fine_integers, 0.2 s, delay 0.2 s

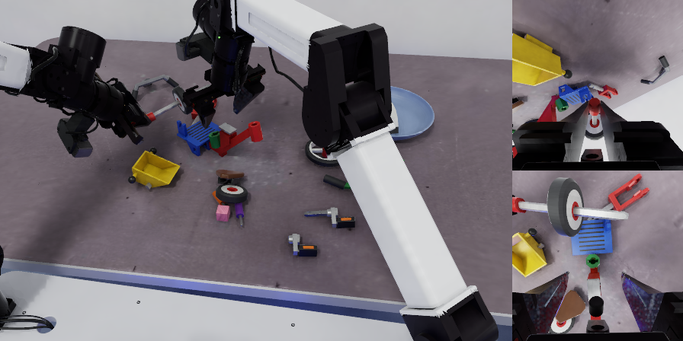R 403 58 89, 15 22 -96, 78 -63 -3, 71. L 375 198 91, 63 -30 -71, 66 69 30, 16. Camera -250 -122 550, 74 13 -66, 17 -99 -1
40276,5807,8911,-26904,-12830,-3477,7064,37514,19765,9073,10042,21383,-50,1555

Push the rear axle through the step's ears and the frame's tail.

40469,6341,7759,-26364,-14084,-3662,6996,37539,19746,9096,10037,21365,-33,0
